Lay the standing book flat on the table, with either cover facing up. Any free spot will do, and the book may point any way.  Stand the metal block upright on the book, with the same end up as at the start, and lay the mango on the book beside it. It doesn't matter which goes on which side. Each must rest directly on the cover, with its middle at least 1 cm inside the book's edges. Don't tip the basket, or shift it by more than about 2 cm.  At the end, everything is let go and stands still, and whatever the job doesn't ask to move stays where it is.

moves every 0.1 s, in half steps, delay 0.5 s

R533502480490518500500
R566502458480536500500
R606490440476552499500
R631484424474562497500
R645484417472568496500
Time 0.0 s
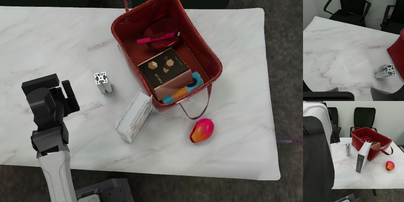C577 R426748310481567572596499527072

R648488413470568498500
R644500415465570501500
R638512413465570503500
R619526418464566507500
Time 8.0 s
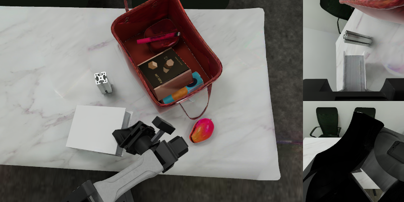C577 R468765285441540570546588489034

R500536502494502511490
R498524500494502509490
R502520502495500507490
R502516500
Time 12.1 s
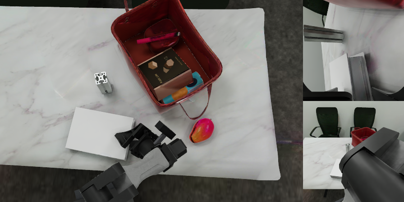C577 R471792284445553564550583474075

R597450483497534473500
R620460502504548458500
R637466509510556449500
R654468515511560443500
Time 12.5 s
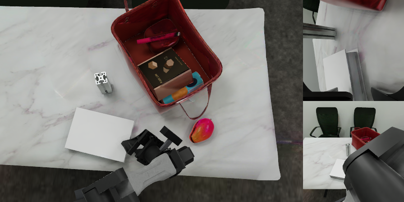C577 R479791276449562559556576468074

R662472508513558444500
R661474502513558444500
R646478495512554449500
R628480493513550456500
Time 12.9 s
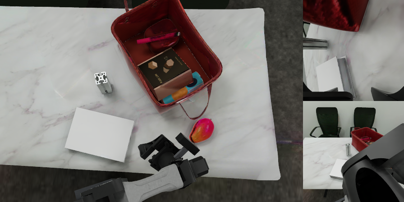C577 R496786272471571564563565458074

R580488506514532472500
R539496520513516484500
R506502522511506496500
R487508516509502504500
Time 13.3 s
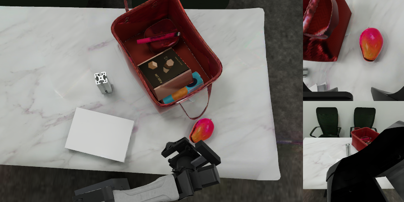C577 R521783272512571570568545442074

R478512510506502509500
R472514509505500513500
R470516508505500513500
R468516508505500515500
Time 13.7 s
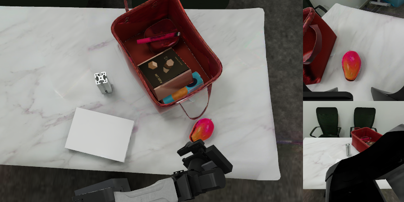C577 R537781272536563569567534434074

R470514506505500513500
R480504506504500509500
R487498505505498505500
R491494504
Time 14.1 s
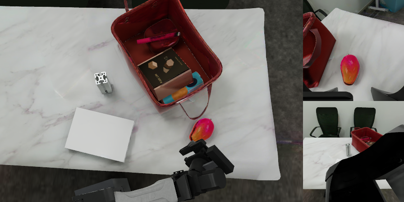C577 R539781273539561569567533433074

R493494503
R496494501
R496496499
R498496500
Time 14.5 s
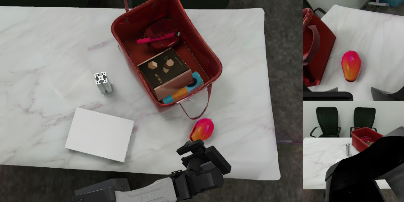C577 R536783273536563569564537433074

hold
hold
hold
hold
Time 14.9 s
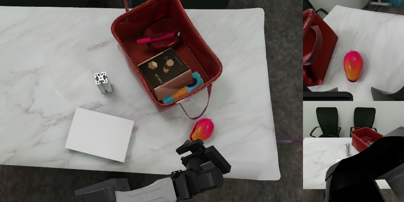C577 R535783274535562571565539434074

hold
hold
hold
hold
hold
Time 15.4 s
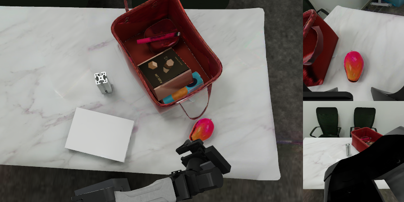C577 R535782274535561571565539434074

hold
hold
R526512522499506494500
R550522547500512490500
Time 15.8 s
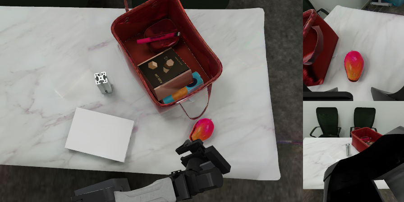C577 R535782274535561571565539434074

R559538563502512490500
R561554563501510494500
R557554550501510496500
R556540544502510492500
R546524536502502490500
R533516531502496492500
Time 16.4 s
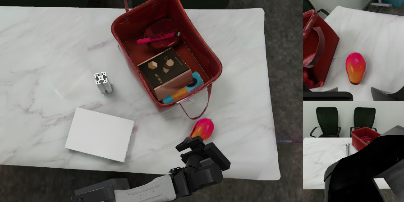C577 R535783278535561571565538434074

R531508520502496492500
R529504516502498492500
R528502512502498492500
R528500512502498492500
